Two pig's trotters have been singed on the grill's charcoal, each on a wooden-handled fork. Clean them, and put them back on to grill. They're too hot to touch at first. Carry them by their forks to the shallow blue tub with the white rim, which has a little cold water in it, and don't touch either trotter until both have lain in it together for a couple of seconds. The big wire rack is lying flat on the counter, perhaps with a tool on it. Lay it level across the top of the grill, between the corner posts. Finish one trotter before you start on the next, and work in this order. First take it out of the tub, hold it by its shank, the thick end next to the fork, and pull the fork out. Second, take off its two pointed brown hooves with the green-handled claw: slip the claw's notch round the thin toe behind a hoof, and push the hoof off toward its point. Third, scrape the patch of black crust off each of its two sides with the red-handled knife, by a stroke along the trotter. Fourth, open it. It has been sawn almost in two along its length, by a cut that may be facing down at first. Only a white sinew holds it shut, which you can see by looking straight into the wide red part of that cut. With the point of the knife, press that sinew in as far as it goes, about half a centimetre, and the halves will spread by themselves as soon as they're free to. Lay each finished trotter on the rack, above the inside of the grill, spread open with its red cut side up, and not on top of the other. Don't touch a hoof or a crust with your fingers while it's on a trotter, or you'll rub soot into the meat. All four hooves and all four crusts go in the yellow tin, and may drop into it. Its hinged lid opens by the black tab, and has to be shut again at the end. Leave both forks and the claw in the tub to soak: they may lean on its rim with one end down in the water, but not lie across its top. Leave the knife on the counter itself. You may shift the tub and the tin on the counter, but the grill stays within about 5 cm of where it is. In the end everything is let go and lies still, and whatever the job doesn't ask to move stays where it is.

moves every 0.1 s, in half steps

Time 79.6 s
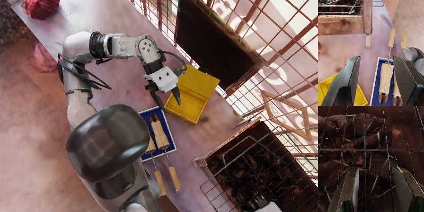C575 R578678229568556549559500419038e512635182 L511655288539553425412498453039e449638327

R496508496 L499540459500508497500
R496488496 L499540459501508499500
R494468498 L500548455501506499500
R496452499 L500562446501508499500e522540506
R494466500e494508495 L499542462500506497500e517532505
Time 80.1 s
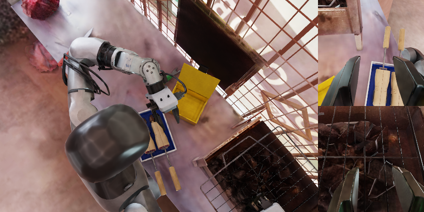C575 R578672229568556548559498419038e511635181 L511667278533552422409496458039e452644327

R489474501502500494527e485516490 L503540463502506494500
R484480497505500488527 L505546461505506494500
R477480499503498484515 L500562446504510496500
R486482504502498486500 L501544466504506496500
R485482505503498481500 L501544466503506497500
